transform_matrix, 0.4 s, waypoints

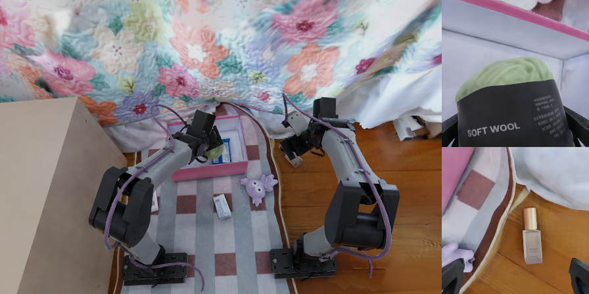R 356 -241 153, 40 20 -89, 50 -86 3, 88. L 395 62 135, 58 -11 -81, 23 -93 30, 72. Camera -80 8 890, 51 0 -86, -4 -100 -2
right matrix: 0.764 0.502 0.405 0.356 0.461 -0.864 0.202 -0.241 0.451 0.033 -0.892 0.153; gripper: 0.088
left matrix: 0.780 0.232 0.582 0.395 0.359 -0.927 -0.111 0.062 0.513 0.296 -0.806 0.135; gripper: 0.072

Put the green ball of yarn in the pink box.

right matrix: 0.748 0.543 0.382 0.361 0.483 -0.840 0.247 -0.271 0.455 0.000 -0.890 0.101; gripper: 0.090
left matrix: 0.800 0.044 0.599 0.427 0.241 -0.937 -0.253 0.022 0.550 0.347 -0.760 0.101; gripper: 0.031
